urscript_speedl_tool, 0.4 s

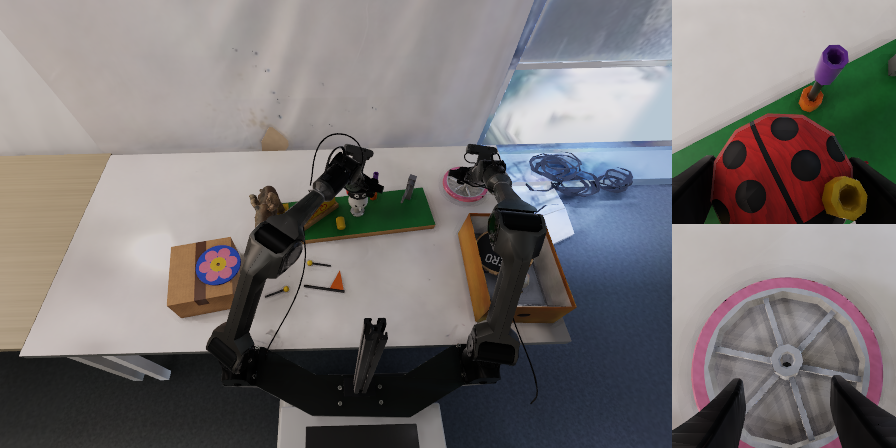R 430 883 754, 12 82 56, 98 0 -21, 49. L 57 811 667, 19 87 46, 93 0 -38, 74. Camera 966, -1 84 55, 100 1 0

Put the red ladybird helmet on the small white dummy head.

speedl(in_tool([0.000, 0.000, 0.000, 0.00, 0.00, 0.00]), a=5) # right
rq_move(125) # right
speedl(in_tool([-0.007, -0.001, 0.012, 0.00, -0.03, 0.00]), a=5) # left
rq_move(169) # left
